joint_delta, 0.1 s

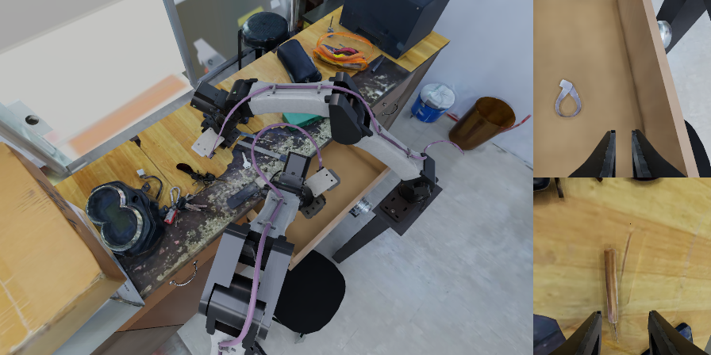R joints 32 148 132 -49 1 -75, 512 -24 66, 38 22 -90, 87 24 43, 30. L joints -62 124 79 -16 27 29, 166 -129 45, -20 -60 -77, -98 18 11, 10. Camera 44 180 764, 34 -30 -89, -67 -74 0

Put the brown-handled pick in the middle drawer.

R500499498510502503499 L500501497504503499499
